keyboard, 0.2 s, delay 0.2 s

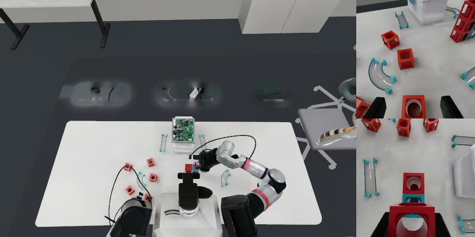R 105 1222 398, -53 85 2, 4 0 100, 45. L -231 1309 216, 31 53 79, 93 0 -37, 66. Camera 1425, -2 86 51, 100 2 0

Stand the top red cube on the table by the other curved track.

R> d1 f1 w1 x13
